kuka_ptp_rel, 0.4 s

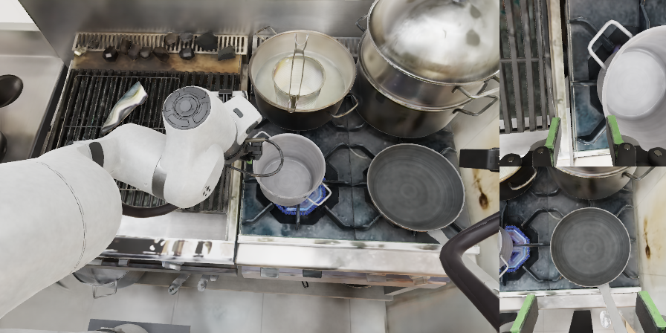R joints -3 -63 -8 -161 -3 126 -5, 348 -361 411, 47 1 -88, 0 -100 -1, 86. L joints 0 -9 -30 -151 -9 159 -21, 436 69 198, 26 -12 -96, 0 -99 13, 43. Camera 71 -7 928, 43 6 -90, 7 -100 -3

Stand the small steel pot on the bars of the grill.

L: PTP_REL {A1 -0.16, A2 3.33, A3 0.48, A4 2.93, A5 -3.04, A6 -2.19, A7 3.07}
L: GRIP(42.7)
